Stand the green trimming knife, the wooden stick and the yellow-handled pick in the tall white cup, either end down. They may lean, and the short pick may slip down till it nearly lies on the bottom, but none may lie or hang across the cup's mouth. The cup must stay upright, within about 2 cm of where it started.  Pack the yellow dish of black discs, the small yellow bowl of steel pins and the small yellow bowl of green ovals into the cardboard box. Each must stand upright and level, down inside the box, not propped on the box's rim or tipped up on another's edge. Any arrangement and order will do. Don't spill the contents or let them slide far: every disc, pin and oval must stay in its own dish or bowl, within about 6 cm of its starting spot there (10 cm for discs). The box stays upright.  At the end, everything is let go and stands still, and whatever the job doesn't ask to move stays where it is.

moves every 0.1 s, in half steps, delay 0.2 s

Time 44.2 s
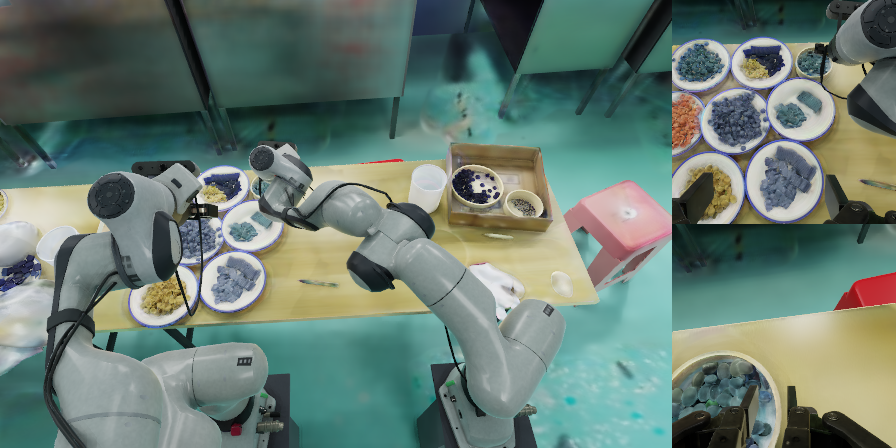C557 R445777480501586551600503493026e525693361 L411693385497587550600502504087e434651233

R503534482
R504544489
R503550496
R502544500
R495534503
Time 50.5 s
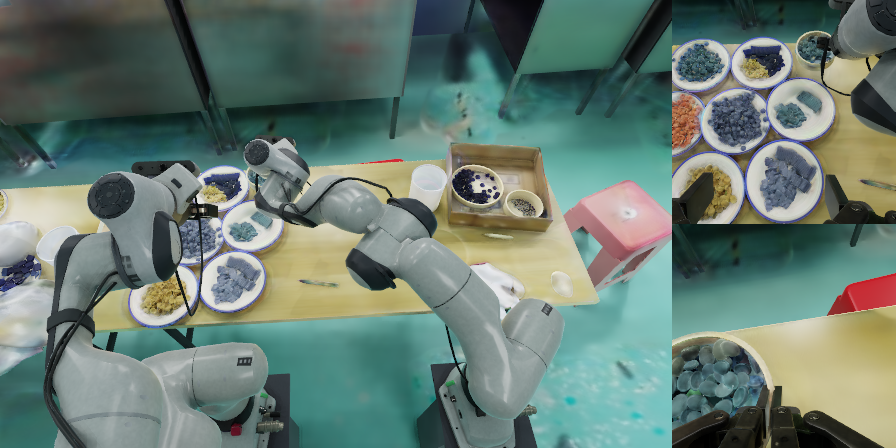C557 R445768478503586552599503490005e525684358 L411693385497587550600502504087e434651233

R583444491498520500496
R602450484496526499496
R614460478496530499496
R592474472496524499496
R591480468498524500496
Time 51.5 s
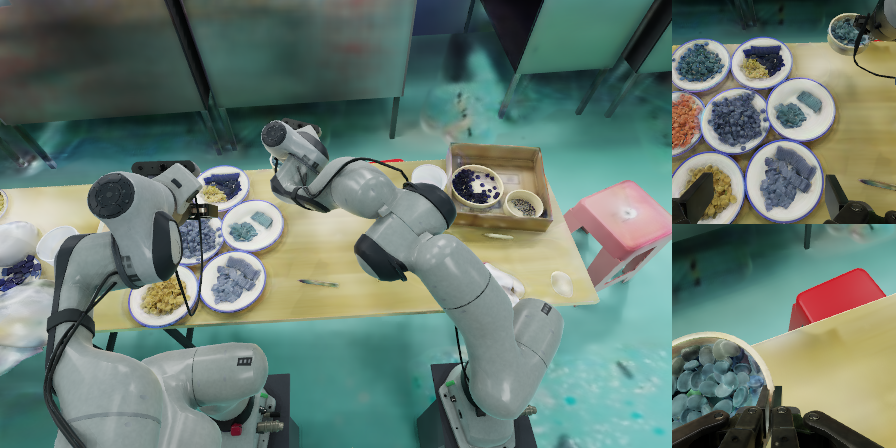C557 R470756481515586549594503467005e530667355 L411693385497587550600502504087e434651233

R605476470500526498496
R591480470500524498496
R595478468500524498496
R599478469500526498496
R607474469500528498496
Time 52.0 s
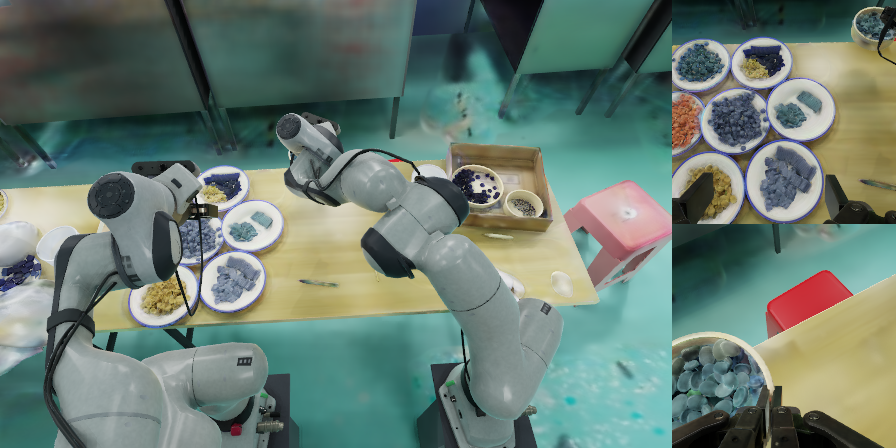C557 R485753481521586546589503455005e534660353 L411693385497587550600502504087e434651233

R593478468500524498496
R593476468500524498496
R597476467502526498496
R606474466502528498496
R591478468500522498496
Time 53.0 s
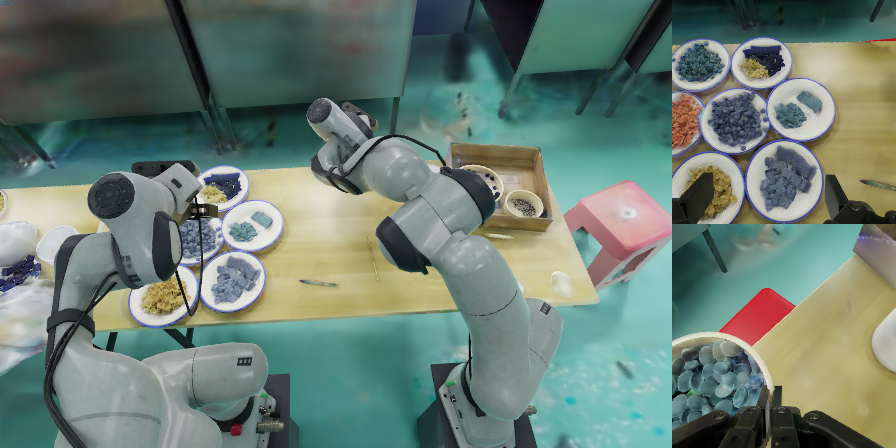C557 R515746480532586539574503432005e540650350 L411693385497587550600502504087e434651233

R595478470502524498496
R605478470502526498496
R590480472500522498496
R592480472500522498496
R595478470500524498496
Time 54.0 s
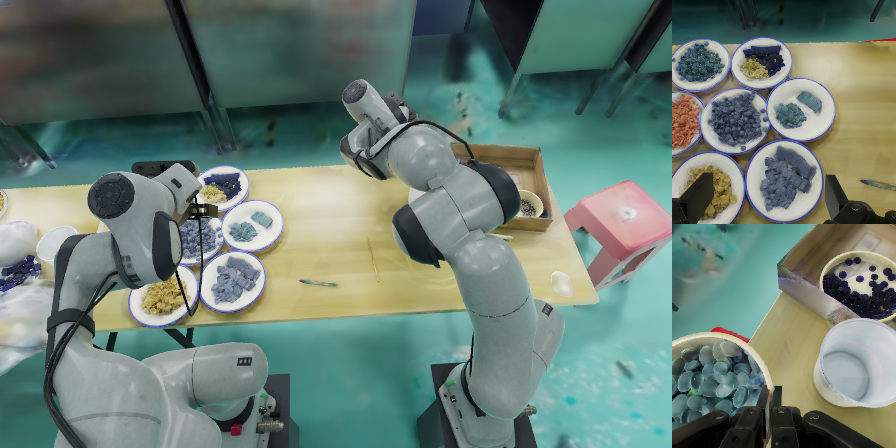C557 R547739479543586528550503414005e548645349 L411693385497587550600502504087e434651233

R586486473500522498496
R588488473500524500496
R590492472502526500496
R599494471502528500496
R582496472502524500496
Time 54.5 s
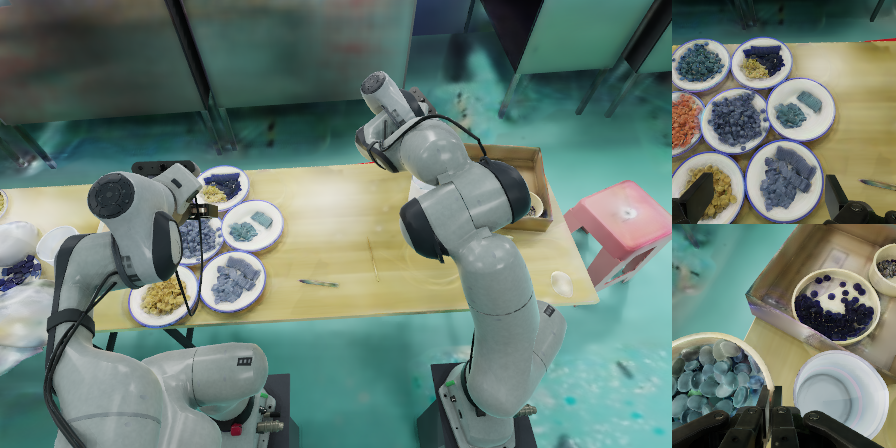C557 R563737479547586521538502408005e551644351 L411693385497587550600502504087e434651233

R583498470500524502496
R585502471500526502496
R593504470500528502496
R576504473502526502496
R578508475502526502496
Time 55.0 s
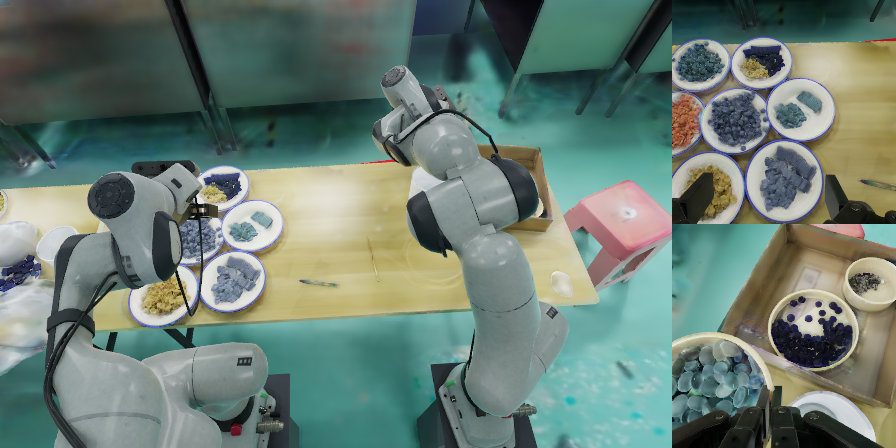C557 R578736478550585516527502404005e554643352 L411693385497587550600502504087e434651233

R579514478502528502496
R589518479500530502496
R576518483500526502496
R579520488500526500496
R583520491502528498496
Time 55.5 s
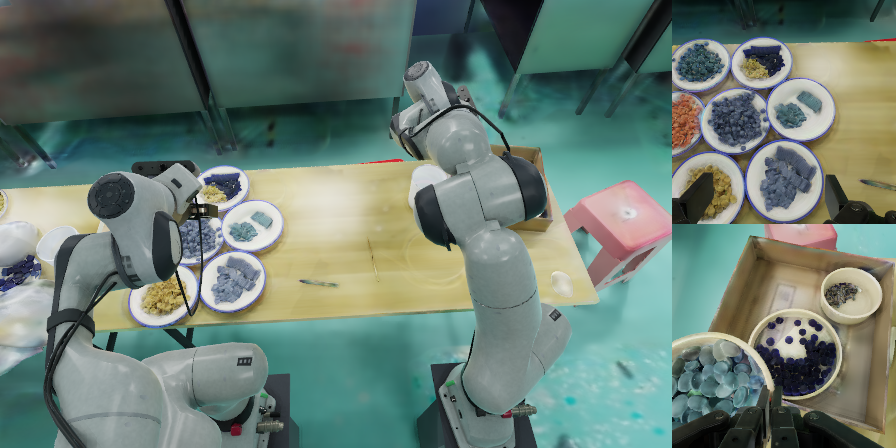C557 R593737476550586508512502401005e558644355 L411693385497587550600502504087e434651233

R589522494502530498496
R576518495502526498496
R578520496500526498496
R582520495501528496496
R591522494501530496496
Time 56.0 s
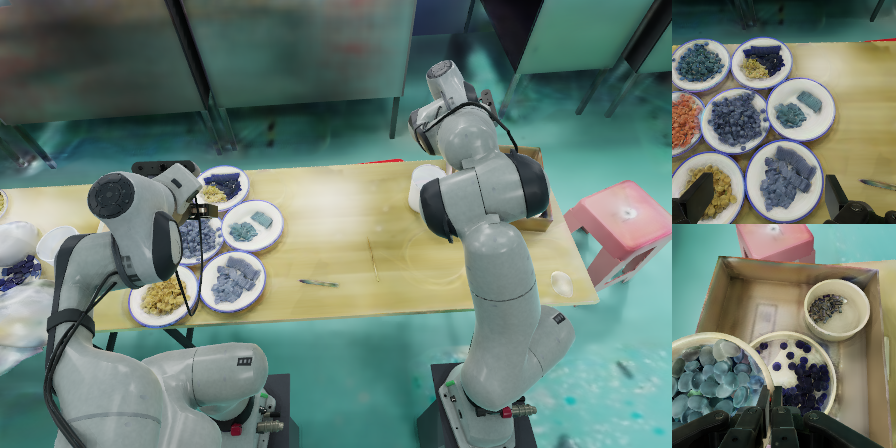C557 R610741475550586501497502400005e562647360 L411693385497587550600502504087e434651233

R576518495501526496496
R580518496501526496496
R582518496502528498496
R590520496502530498496
R578516496501526496496
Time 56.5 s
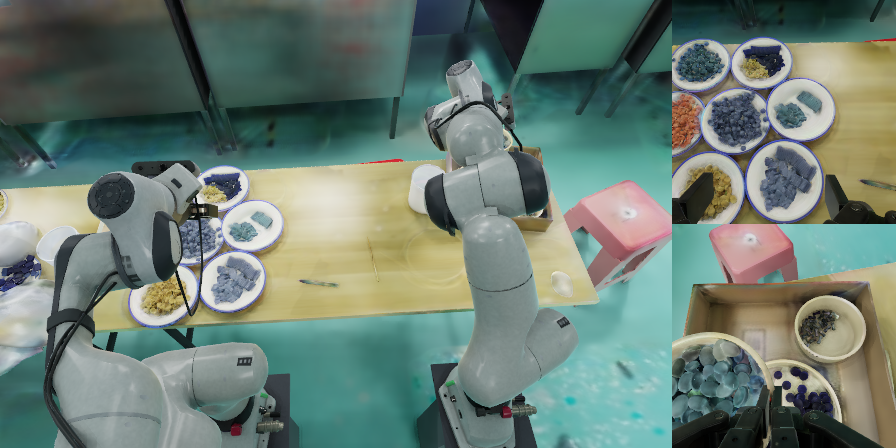C557 R624745475550586493484502401005e566652366 L411693385497587550600502504087e434651233

R580522496501526496496
R580528498501526496496
R584534499501528496496
R578552498501526496496
R567570500501524496496
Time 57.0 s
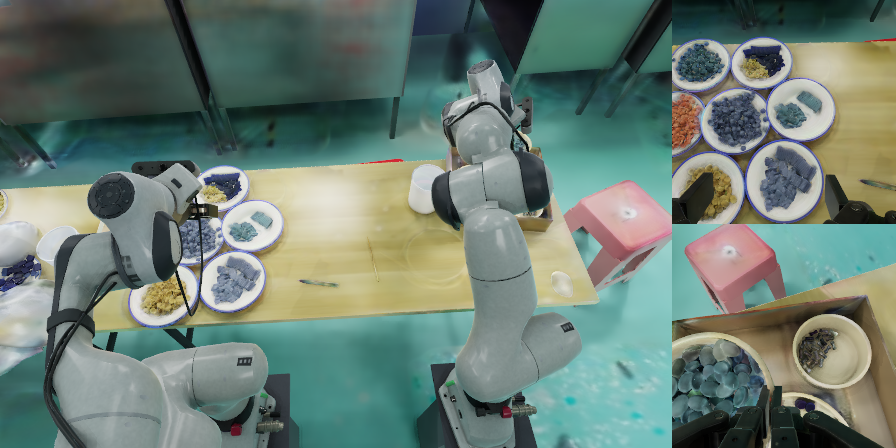C557 R638749474549586487472502404005e570658371 L411693385497587550600502504087e434651233

R549574499500520498496
R530582501502514498496
R518586503503510496496
R511586506505508497496
R509564508505506497496
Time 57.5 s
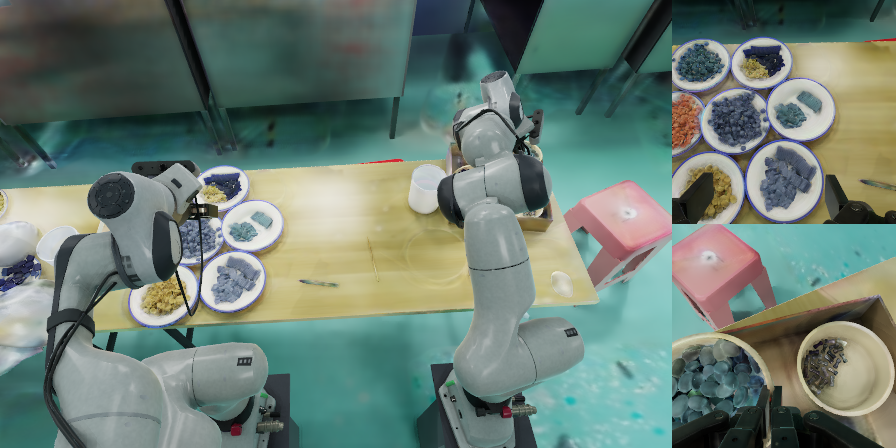C557 R648762473547586481462500407005e575667377 L411693385497587550600502504087e434651233

R512556510505506497496
R516548511505506497496
R516544513504506499496
R516542511506504499496
R516532511507504497496
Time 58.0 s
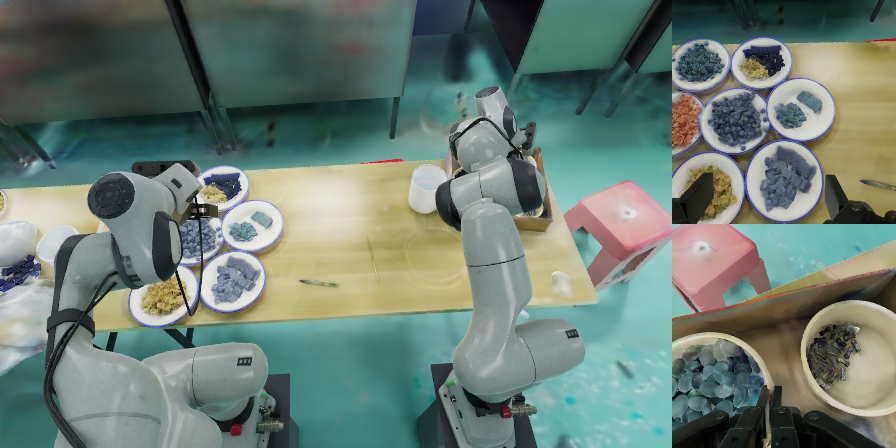C557 R648774474548586480461500408005e576675381 L411693385497587550600502504087e434651233

R515526509507504497496
R513520508505506497496
R511518508504506499496
R513518508504506499496
R513518504504506499496
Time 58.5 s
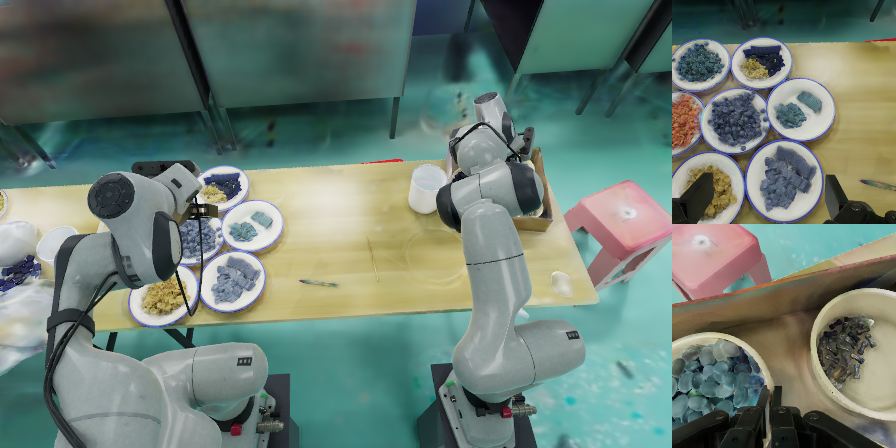C557 R649780476548586481462500408005e578679382 L411693385497587550600502504087e434651233

R514516502504506499496
R512516502505506497496
R510510502505506497496
R508508499504506499496
R509508497504504499496
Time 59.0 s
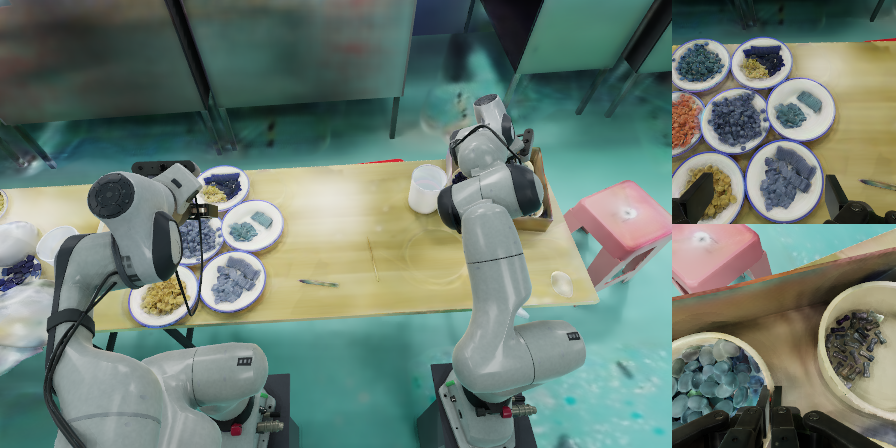C557 R650783477548586481462501408005e579681383 L411693385497587550600502504087e434651233

R509508497502504498496
R509508497502504498496
R509506497502504498496
R509506497
R509506497
R506504499
R504502499
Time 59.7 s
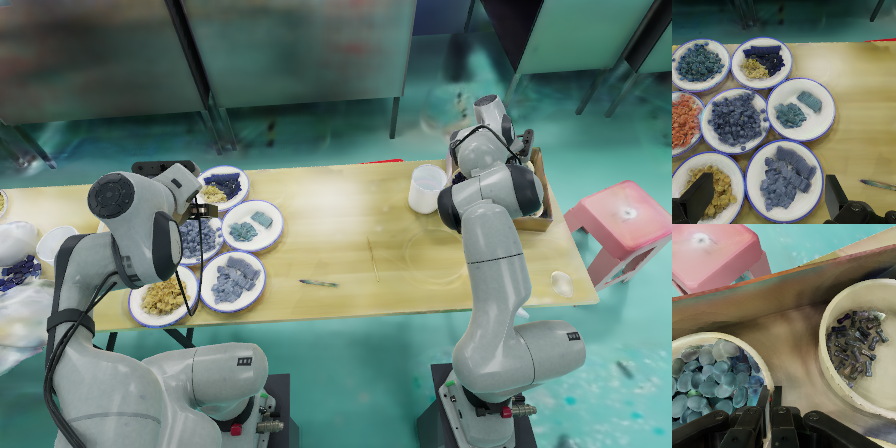C557 R650783477548586481460502408005e579682383 L411693385497587550600502504087e434651233

hold
hold
hold
R500500500500500500515
R500500500500500500515
R500500500500500500515
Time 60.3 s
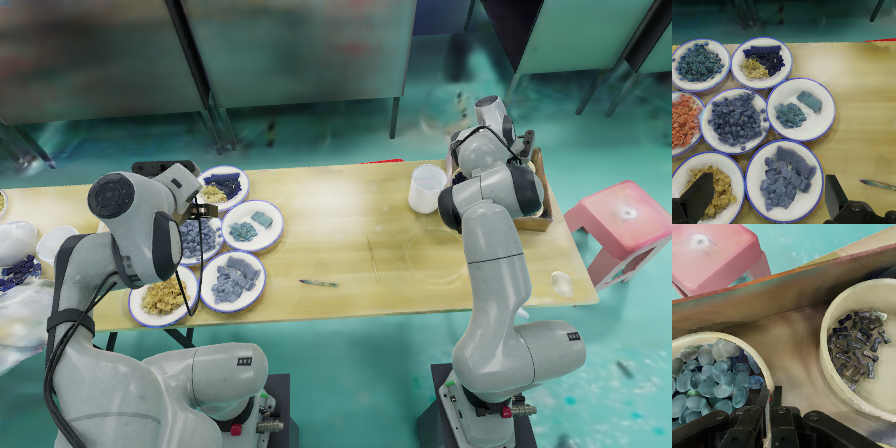C557 R651784477548586481460502408005e579682383 L411693385497587550600502504087e434651233

R500500500500500500505
hold
hold
hold
hold
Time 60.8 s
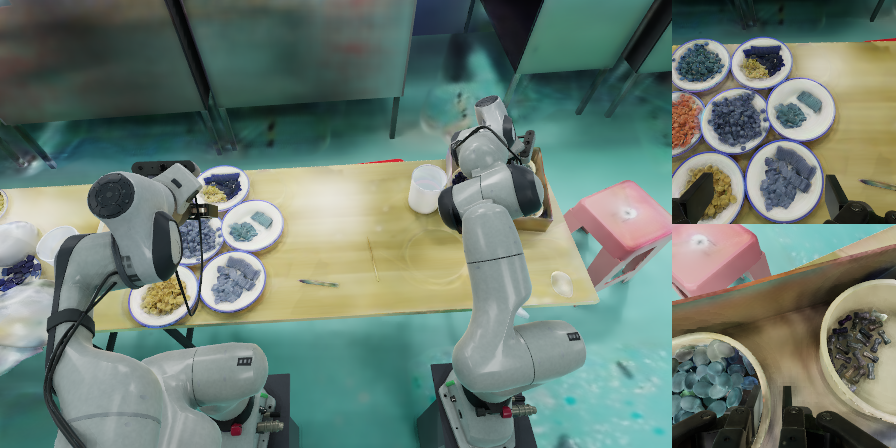C557 R651784477548586481460502409019e579682383 L411693385497587550600502504087e434651233

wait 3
R498488500
R498478500
R496448497
R497420493502502502500
R490400476503510507500
R484392454504516513500
R469412423506526523500
R455438400511534530500
R444460382514538537500
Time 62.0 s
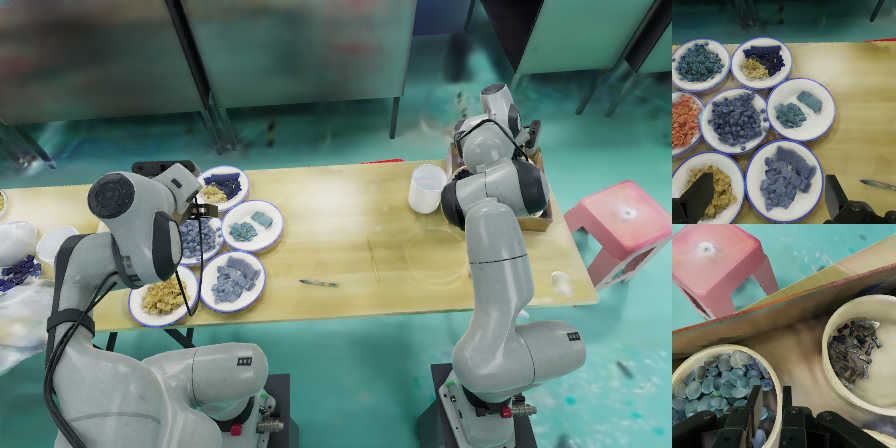C557 R651772478545588483456505410019e580675381 L411693385497587550600502504087e434651233

R435472375518540538500
R431478376522540538540
R429478375524540537540
R427480375526540537540
R427478375528542536540
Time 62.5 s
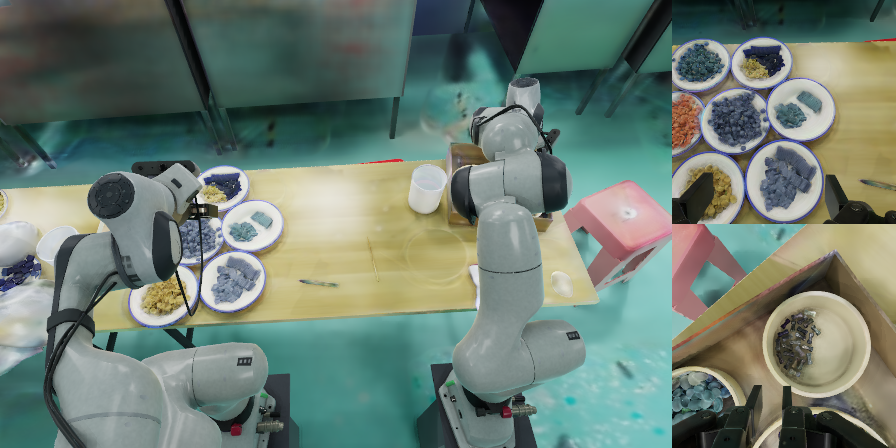C557 R645765462522597486434504425031e581655370 L411693385497587550600502504087e434651233

R425482375530542534540
R425484375533540532532
R423488374533540530520
R423490374535540529507
R421494376536538527500
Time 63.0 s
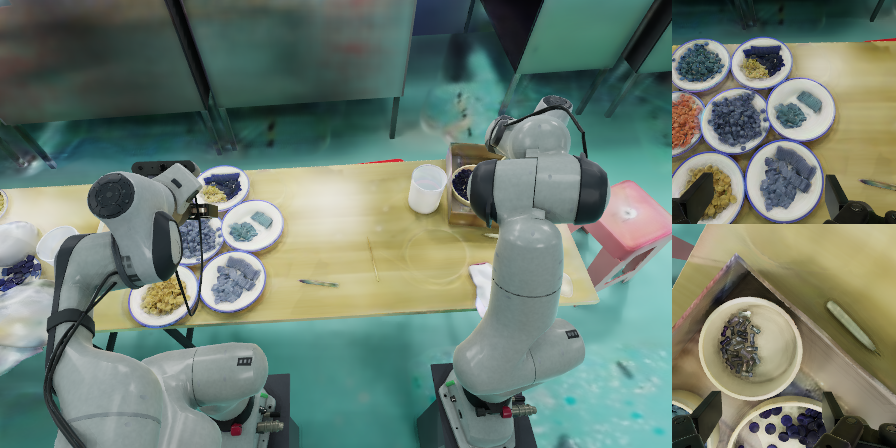C557 R638763447503600503416504446087e583639354 L411693385497587550600502504087e434651233

R420496378536538527500
R422512382536536525500
R423526387537534521500
R437522411526520515500
R452542430519512507500
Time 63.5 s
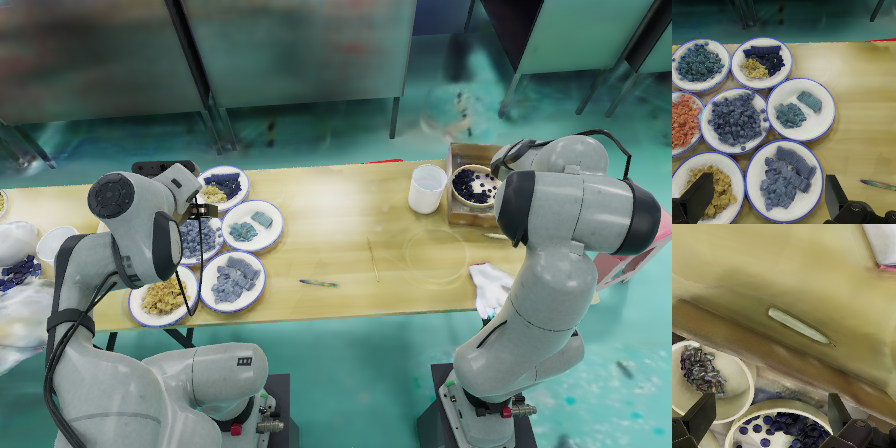C557 R631764432495597525405502470088e586628338 L411693385497587550600502504087e434651233

R461552454515508507500
R473546471511504504500
R487544473506502499500
R496556487
R498562502
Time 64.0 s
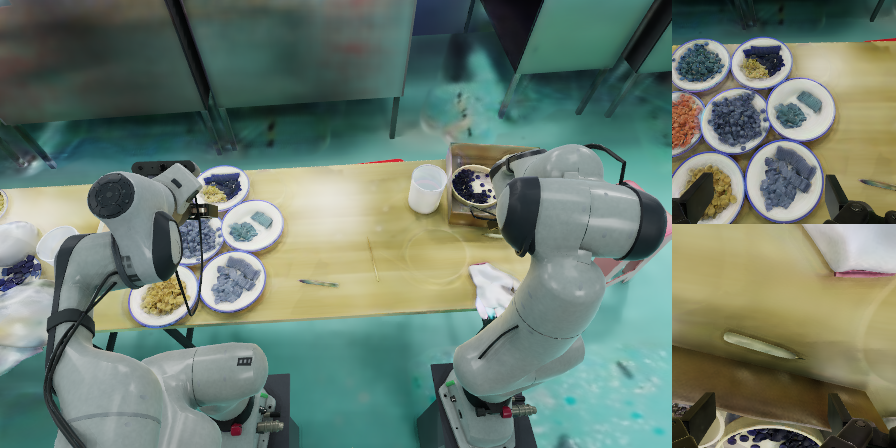C557 R623771423492592537402499481088e586627335 L411693385497587550600502504087e434651233

R502566513
R503560515
R501554516
R499544516
R498534514
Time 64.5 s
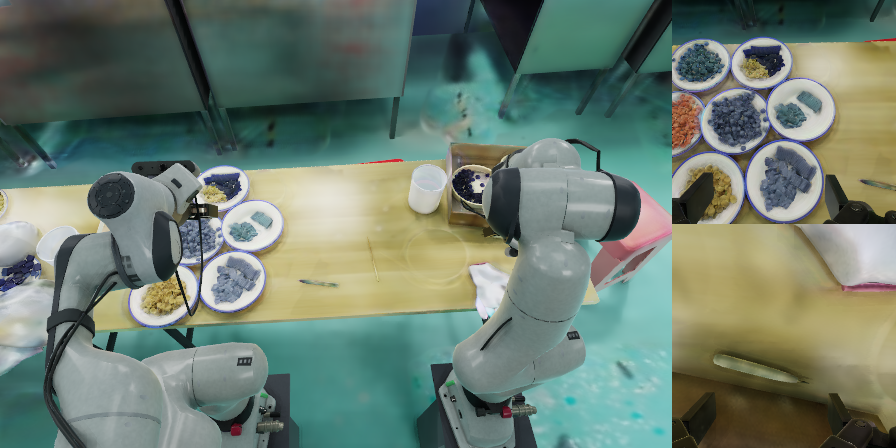C557 R623782423494592538401501483088e583632345 L411693385497587550600502504087e434651233

R496528511504494503500
R496522509504496503500
R497520508504496503500
R495514505
R493514505502494500500
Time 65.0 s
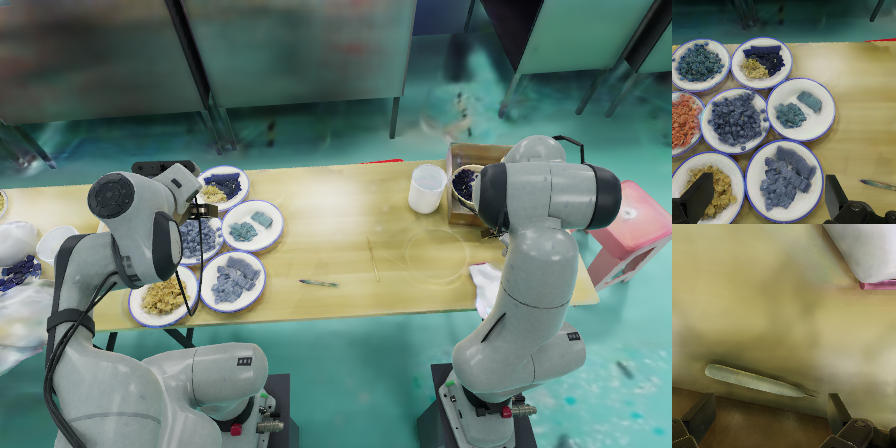C557 R624788425494593537401500483088e582637352 L411693385497587550600502504087e434651233

R493514505502494500500
R493512503502494500500
R494508501504494501500
R494506499504494501500
R494502497504494503500
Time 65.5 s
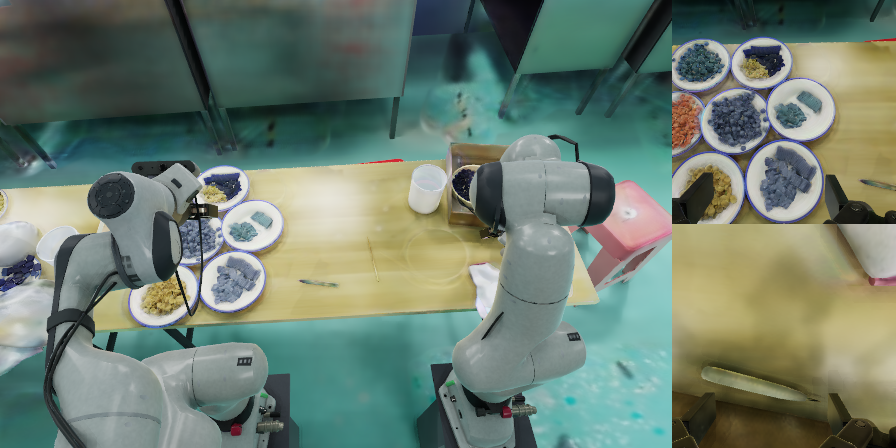C557 R624790427494593537401501483088e582638354 L411693385497587550600502504087e434651233

R494500497
R494500497
R494500497
R494498497
R494498497
